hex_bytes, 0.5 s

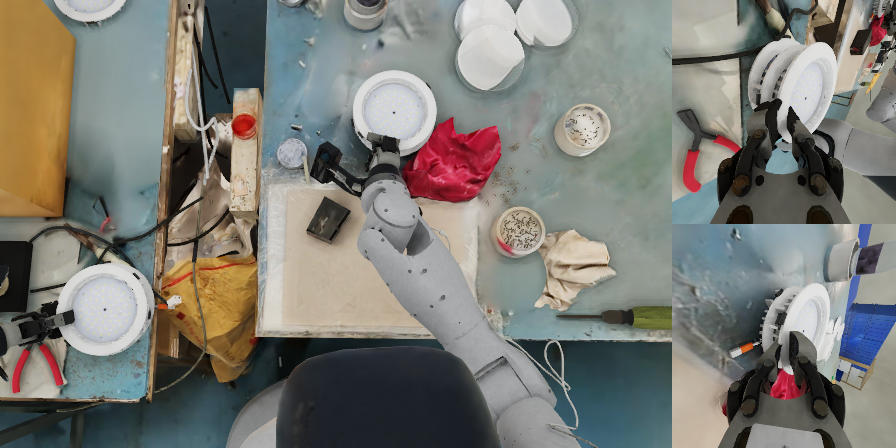R 81 1167 376, -1 62 79, 26 -76 60, 8. L -464 1142 50, 63 71 32, 72 -69 11, 6. Camera 1219, 0 98 18, 100 0 0

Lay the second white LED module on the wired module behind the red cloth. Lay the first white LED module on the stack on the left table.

7F37E6818800800800FFF8047EB819800800800FFF
